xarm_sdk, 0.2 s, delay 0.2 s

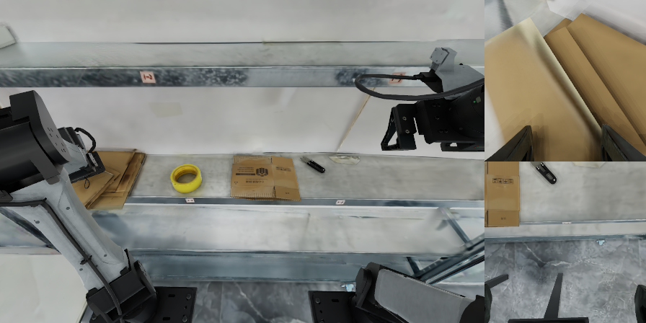R 188 -275 315, 47 -1 -88, -2 -100 0, 98. L 365 551 56, 52 60 -61, 68 -72 -13, 47. Camera -94 12 547, 71 3 -70, 3 -100 -1
right.set_servo_cartesian([188.3, -274.7, 314.6, 180.0, -27.9, -1.3])
right.set_gripper_position(850)
left.set_servo_cartesian([365.0, 551.0, 56.0, -168.1, -51.6, 33.7])
left.set_gripper_position(403)

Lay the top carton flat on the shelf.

right.set_servo_cartesian([188.3, -274.7, 314.7, 180.0, -27.9, -1.3])
left.set_servo_cartesian([343.6, 568.0, 60.3, -167.8, -51.5, 36.5])
left.set_gripper_position(401)
